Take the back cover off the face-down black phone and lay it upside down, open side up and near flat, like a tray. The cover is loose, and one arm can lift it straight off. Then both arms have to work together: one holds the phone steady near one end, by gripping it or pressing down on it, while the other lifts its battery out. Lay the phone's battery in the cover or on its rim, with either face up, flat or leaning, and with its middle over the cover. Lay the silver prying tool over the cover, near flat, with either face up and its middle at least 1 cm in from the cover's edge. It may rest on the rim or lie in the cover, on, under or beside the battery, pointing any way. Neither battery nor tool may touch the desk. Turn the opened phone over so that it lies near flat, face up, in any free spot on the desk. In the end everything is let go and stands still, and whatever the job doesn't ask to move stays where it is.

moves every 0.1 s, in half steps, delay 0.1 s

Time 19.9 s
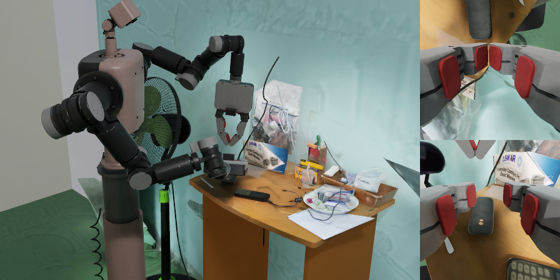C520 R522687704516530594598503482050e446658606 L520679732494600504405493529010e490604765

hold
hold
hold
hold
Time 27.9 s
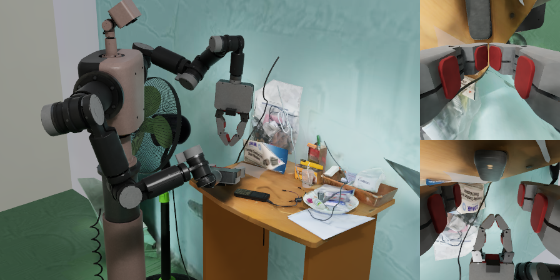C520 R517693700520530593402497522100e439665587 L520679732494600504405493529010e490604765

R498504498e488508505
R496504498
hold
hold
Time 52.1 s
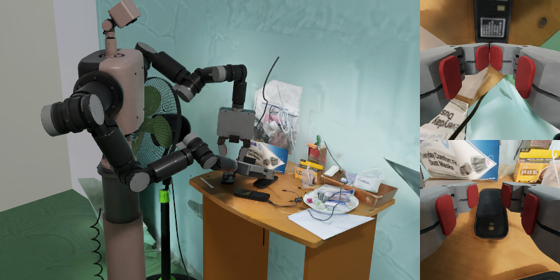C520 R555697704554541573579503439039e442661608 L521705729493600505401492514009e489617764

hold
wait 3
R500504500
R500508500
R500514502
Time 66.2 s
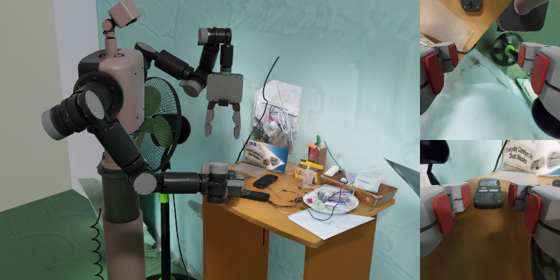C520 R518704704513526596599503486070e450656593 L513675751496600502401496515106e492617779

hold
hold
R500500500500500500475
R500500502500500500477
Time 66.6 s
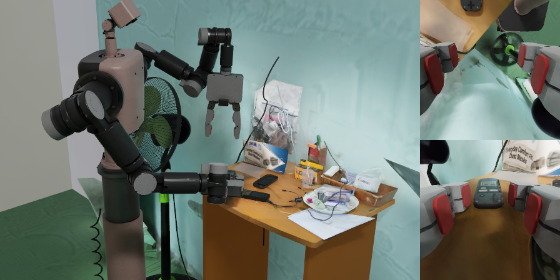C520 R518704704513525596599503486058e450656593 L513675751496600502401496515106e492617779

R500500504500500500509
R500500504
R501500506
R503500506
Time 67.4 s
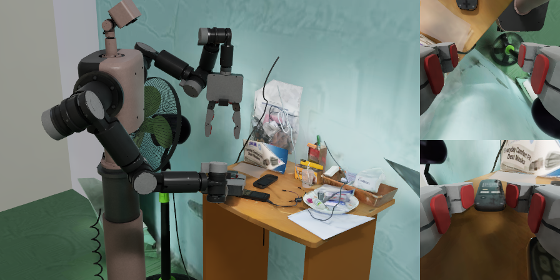C520 R519703705514526596599503485045e450656594 L513675751496600502401496515106e492617779

R500500500500500500505
R500502500500500500506
hold
hold
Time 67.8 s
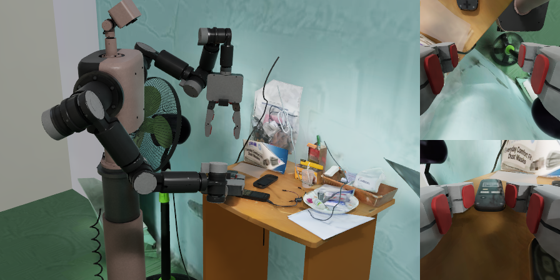C520 R518704705514526596599503485045e450656594 L513675751496600502401496515106e492617779

R500496500
R500492500
R500482500
R500476498
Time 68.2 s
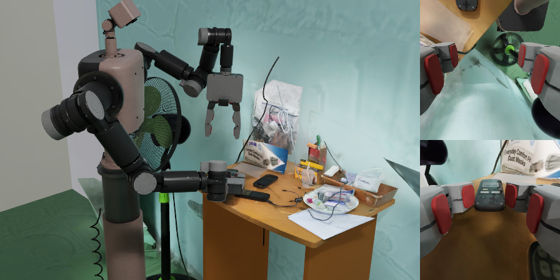C520 R519702706514526596599503485045e450657594 L513675751496600502401496515106e492617779

R500464498
R500454498
R498448496
R500444496
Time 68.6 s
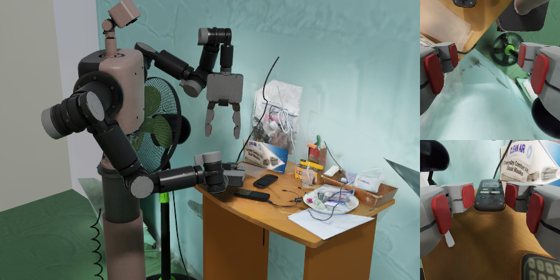C520 R519693705514525596599503485045e448659592 L513675751496600502401496515106e492617779

R500466498495492470500
R500492500492484441500
R500502498490478423500
R500502498489476411500
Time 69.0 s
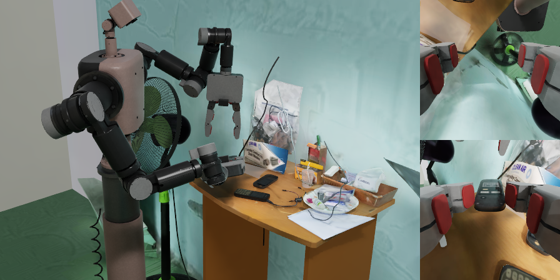C520 R518688705513526596596473494045e447659590 L513675751496600502401496515106e492617779

R500500500486476409500
R500500500486476409500
R500500500488474407500
R500502500488474407500
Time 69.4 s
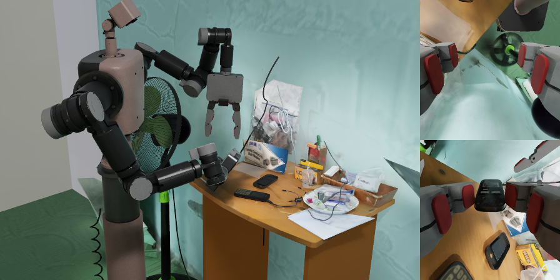C520 R518688705513525596554417515045e447659590 L513675751496600502401496515106e492617779

R500502500486476409500
R500500500486476409500
R500500500488474407500
R500500500488474407500
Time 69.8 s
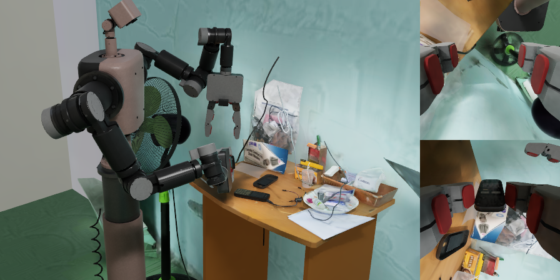C520 R518688705513525596483405527045e447659589 L513675751496600502401496515106e492617779

R502500500486476409500
R502500500486476409500
R500500500488474407500
R500500500488474407500
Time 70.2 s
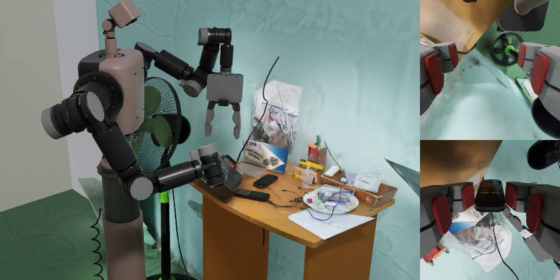C520 R518688705512525596421444525045e448659589 L513675751496600502401496515106e492617779

R500502500490480421500
R500500500491482433500
R500500500494490464500
R500500500499498494500
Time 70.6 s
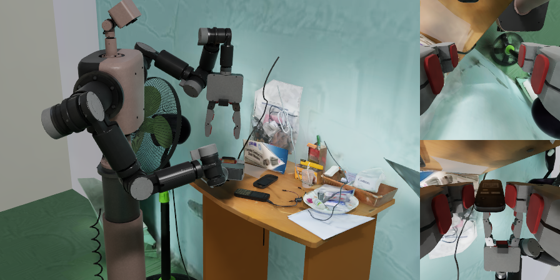C520 R518688705512525596401495514045e448659589 L513675751496600502401496515106e492617779

hold
hold
hold
hold
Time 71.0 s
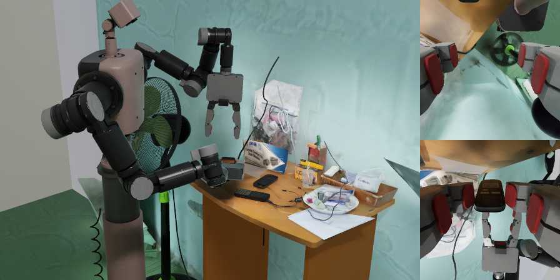C520 R518688705512525596401496514045e448658589 L513675751496600502401496515106e492617779

R502506500
R500512502498500498500
R500518502
R500522502
R500528502498502500500
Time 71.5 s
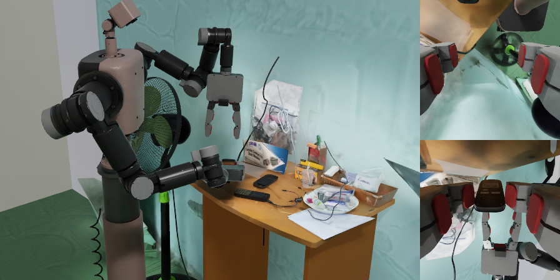C520 R518691705512526596401498513045e448658589 L513675751496600502401496515106e492617779

R500526502
R498524502
R498524500
R500522500
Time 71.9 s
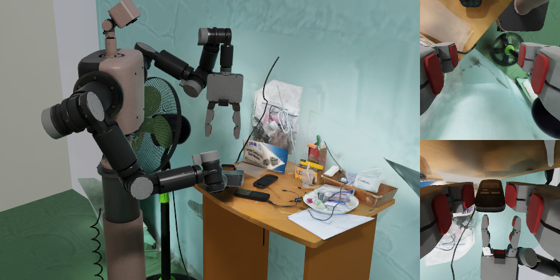C520 R518697705513527595401498514045e448659590 L513675751496600502401496515106e492617779

R500522502498500502500
R500520500
R500520500
R500520500
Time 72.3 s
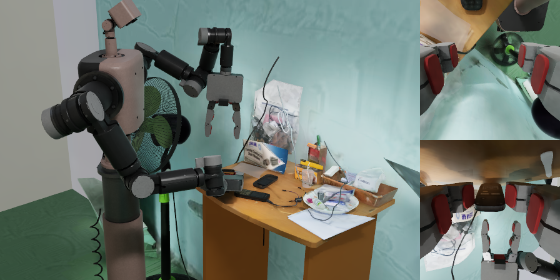C520 R518702705513528595401497514046e448658591 L513675751496600502401496515106e492617779

R500516500
R500510500500500500511
R500504500500500500511
R500502498500500500510
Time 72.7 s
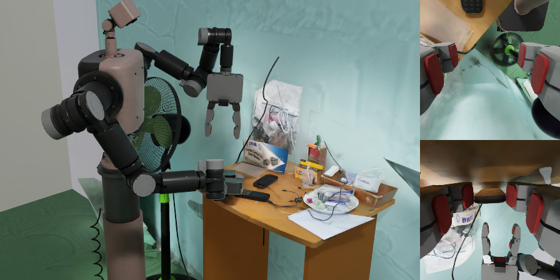C520 R518704705513528595401497514053e449657592 L513675751496600502401496515106e492617779

R500500498500500500508
R500500498500500500511
R500500498500500500508
hold
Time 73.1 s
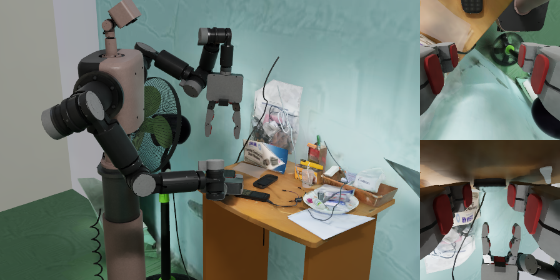C520 R518704705513528595401497514066e449657592 L513675751496600502401496515106e492617779

hold
R500492498
R500484496
R497470490502498500508
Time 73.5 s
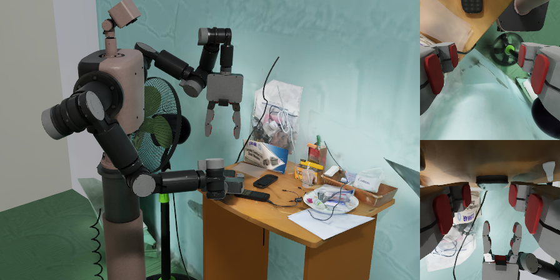C520 R519703705513528595401497515068e449657592 L513675751496600502401496515106e492617779

R493460487502496500511
R485450475502492500513
R474444467502488498510
R474442461502486498513
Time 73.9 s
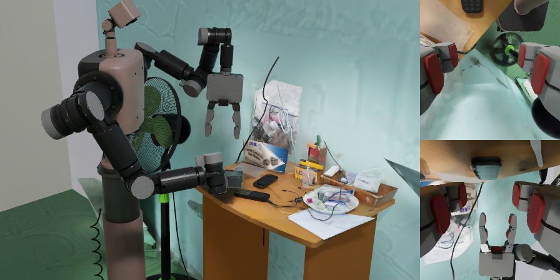C520 R515694701508526596400497509084e449657588 L513675751496600502401496515106e492617779

R474442461502484500510
R474440461502484500514
R474440461502484500510
R487466475501498528500
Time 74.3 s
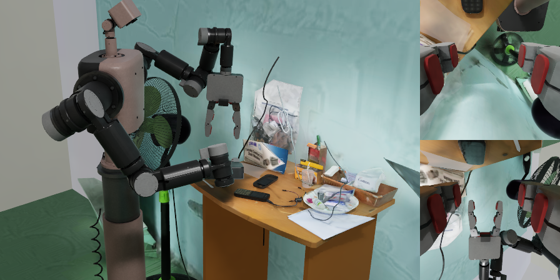C520 R508682693496525597400497497103e453652582 L513675751496600502401496515106e492617779

R499490492498512555500
R500500500496520573500
R500502500495522585500
R498502498495522589500
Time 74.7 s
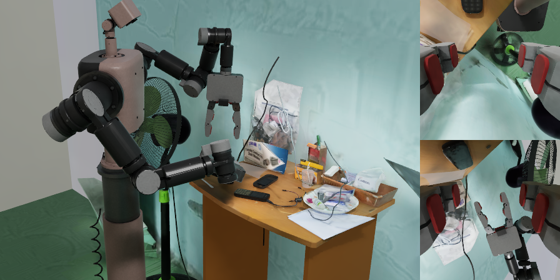C520 R508679691495524597412454507105e455650580 L513675751496600502401496515106e492617779

R500500498495522589500
R500500500495522589500
R500500500495522589500
R500500500496518577500
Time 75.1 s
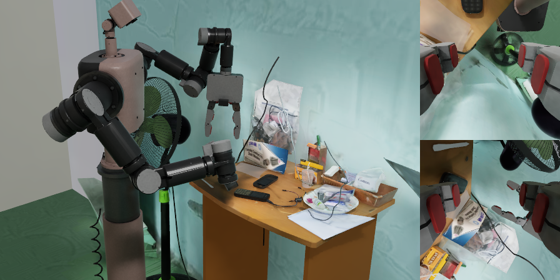C520 R507679691494524597464409521105e455649578 L513675751496600502401496515106e492617779

R500500500497516565500
R500500500498510534500
R500502498499502506500
hold
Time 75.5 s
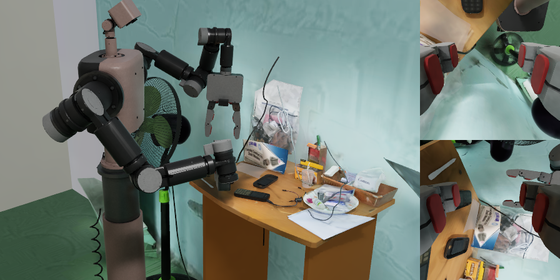C520 R508678691495524597501403524105e456648577 L513675751496600502401496515106e492617779

hold
hold
hold
R488522515502500502500e492510501
R460564542504500502500e476532503
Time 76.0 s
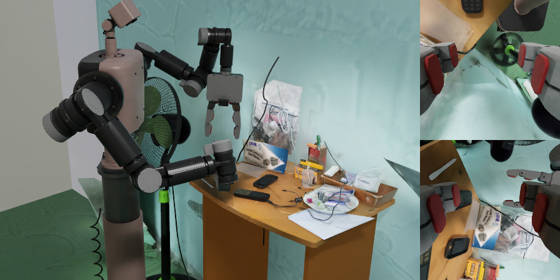C520 R508679692495524597501403524105e455649578 L513675751496600502401496515106e492617779

R449576548e470538503
R466542524e482522500
R490510505
hold
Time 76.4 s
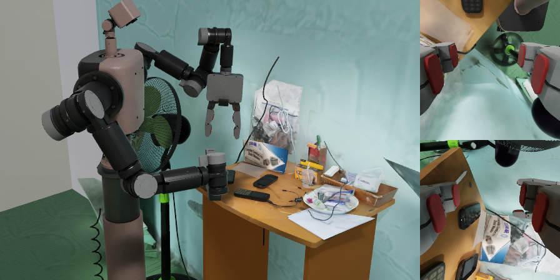C520 R500690698494523597502403523105e452653578 L513675751496600502401496515106e492617779

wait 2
R500506500502502500500
R500512500
R500512500
R500512500
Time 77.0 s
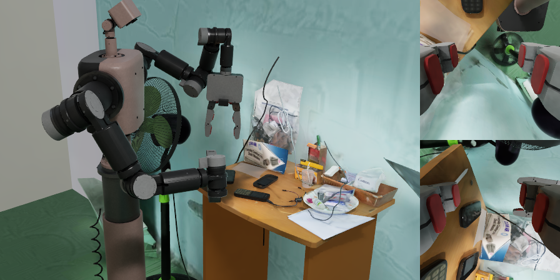C520 R501691698495522597502402522105e451654579 L513675751496600502401496515106e492617779

R500508500
hold
R503500494500516502500
R505500487500530502500
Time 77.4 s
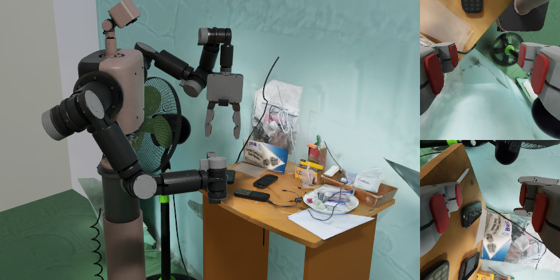C520 R502692698498521598503402521104e449655578 L513675751496600502401496515106e492617779

R492504483500532500500
R494504483500534500500
R494506483500534500500
R494504483500534500500
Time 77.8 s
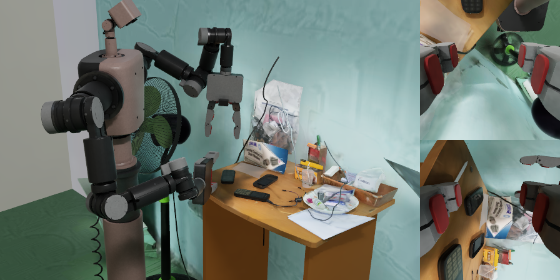C520 R503692695523521595508402520105e428665567 L513675751496600502401496515106e492617779

R494502485500534500500
R493502487500534500500
R497502486500534500500
R500502484500536502500
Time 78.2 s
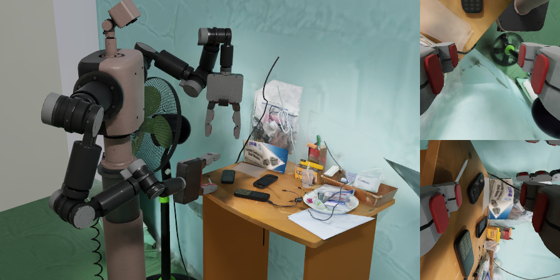C520 R503692691546521586512402518105e403672573 L513675751496600502401496515106e492617779

R502502484502536502500
R502502484502536502500e382474619
R501502486500530502500
R499502490502522502500
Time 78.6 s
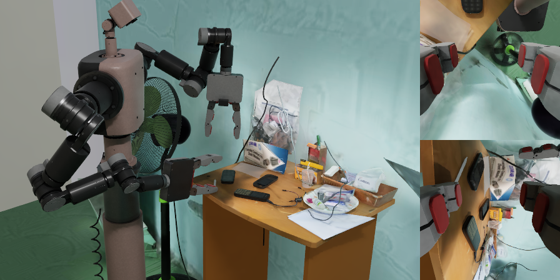C520 R505692688567521571516402514105e378671596 L513675751496600502401496515106e492617779

R500490496502512502500
R498480500
R500480504502500498500e499502494
R501484508504500496500e504506479
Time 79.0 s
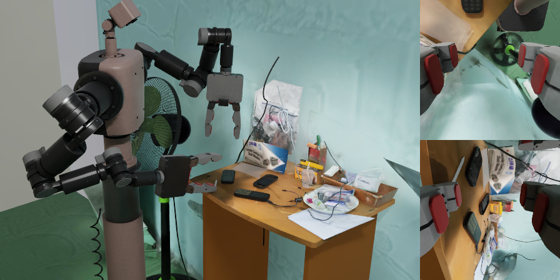C520 R504690687572521566518402511106e371667605 L513675751496600502401496515106e492617779

R496480517507498491500
R494470523513500487500
R496484515507500491500
R497500506
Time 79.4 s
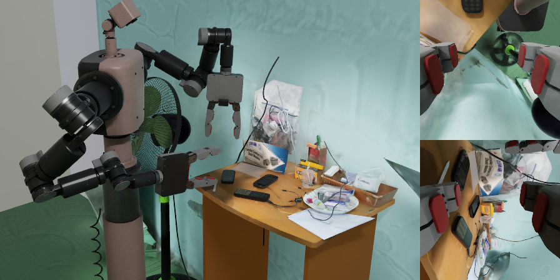C520 R504685690573512567512401505106e372668601 L513675751496600502401496515106e492617779

hold
hold
R504506518498494502500e520510498
R513518549493482509500e562526499
R522528560487478511500e593534502
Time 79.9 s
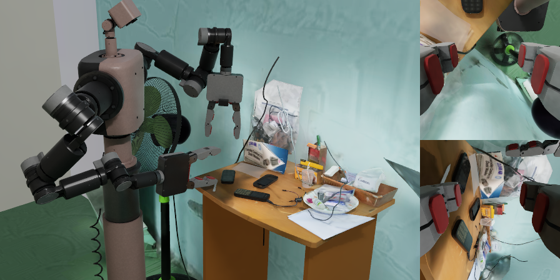C520 R504687693570514570513401507106e375669600 L513675751496600502401496515106e492617779

R526518539487486507500e579524502
R516506516492494503500e536510502
R504498504
hold
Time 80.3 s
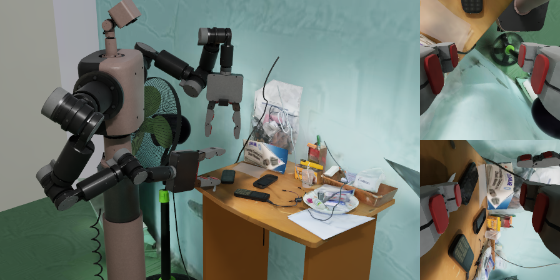C520 R507690700563523575517403515106e387673601 L513675751496600502401496515106e492617779

hold
hold
R500508500
R500514500
R498516502
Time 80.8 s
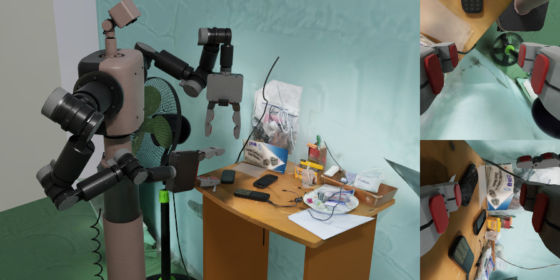C520 R507690701562522575517403515106e387674600 L513675751496600502401496515106e492617779

R500514500
R491508495502502500500
R483502490
R479504488500502500500
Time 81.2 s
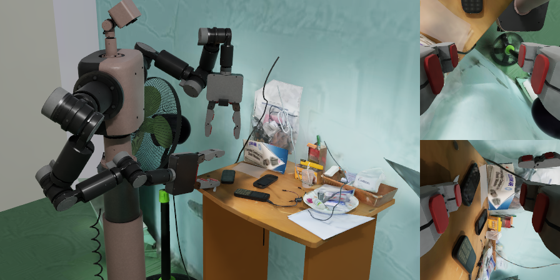C520 R507692700563521575517402514105e386673599 L513675751496600502401496515106e492617779

R480502486
R478502486500504502500
R479502488e468488501
R479502488
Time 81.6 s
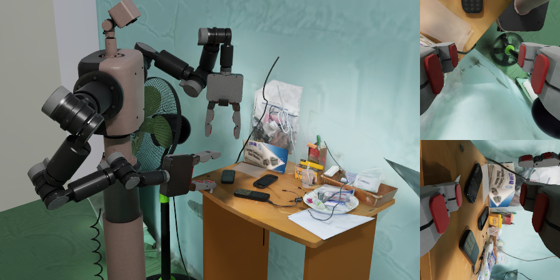C520 R503692697565521573517402513105e380672598 L513675751496600502401496515106e492617779

R481502488500502500500
R479502488
R479502488500504500500
R483502490
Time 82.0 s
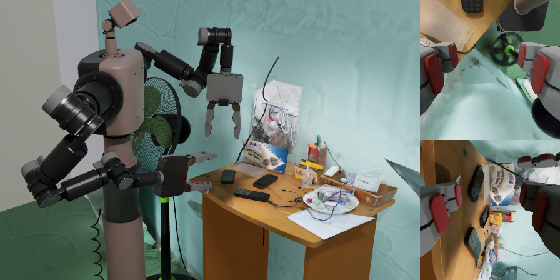C520 R499692694566521572517402513105e375670597 L513675751496600502401496515106e492617779

R485502494
R494490497
R498480498
R499480494502500498500
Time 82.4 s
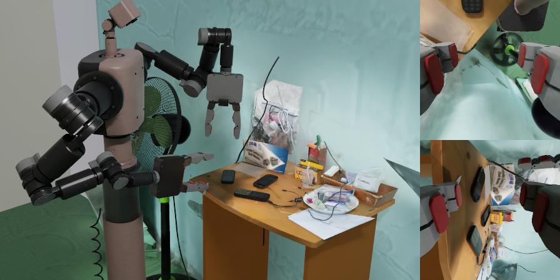C520 R496691693567522571517402514105e371668596 L513675751496600502401496515106e492617779

R499484488506500495500
R496480478509500491500e505502437
R495472468513500489500
R494486483507498493500
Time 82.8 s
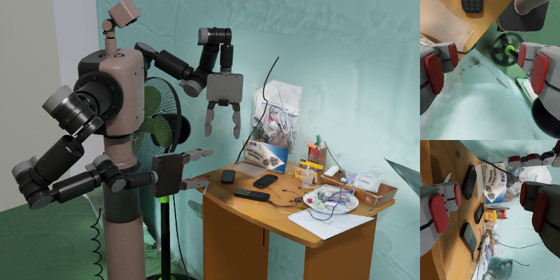C520 R496686690568514572513401507106e371668591 L513675751496600502401496515106e492617779

R496502496
hold
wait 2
R497502494500502498500
R495502490500506498500
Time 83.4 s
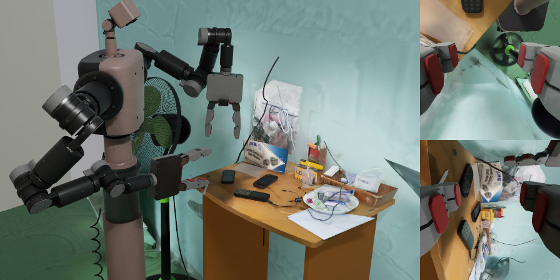C520 R496684688568511572511401505106e371668585 L513675751496600502401496515106e492617779

R489506487502508498500
R484508482504510498500
R482512480502510498500
R482512480502512498500
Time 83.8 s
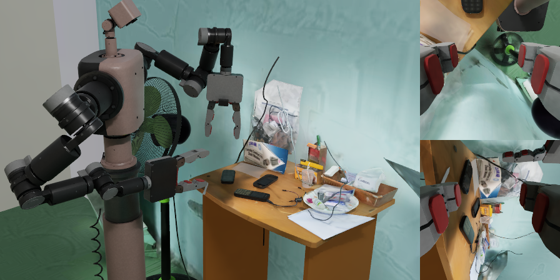C520 R493685685573508568509400503106e366665586 L513675751496600502401496515106e492617779

R482512482504512498500
R482512482504510498500
R484510482502510496500
R486512483502510496500
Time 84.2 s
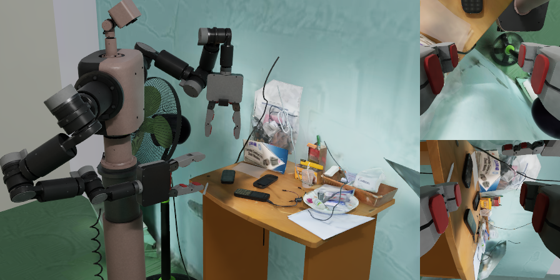C520 R490687681578505562506400500106e360661588 L513675751496600502401496515106e492617779

R489518487502508498500
R493520491502506498500
R496524496502506498500e502500516
R498528500e506504517
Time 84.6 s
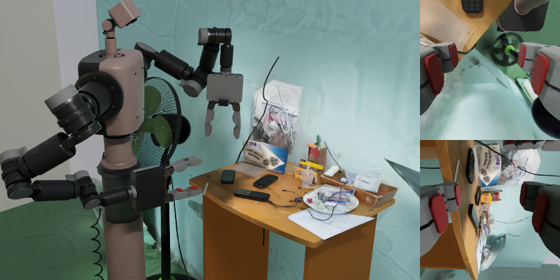C520 R488691678582502558504400499106e358660590 L513675751496600502401496515106e492617779

R500528500502504500500
R502526500502504498500
R502528502500504498496
R504526504
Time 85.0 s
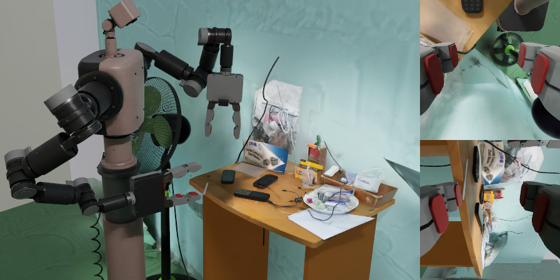C520 R488697678583501555503400497102e360661593 L513675751496600502401496515106e492617779

R509524505502502500490
R511522507502502500488
R513522509500500500496
R513520509500500498486
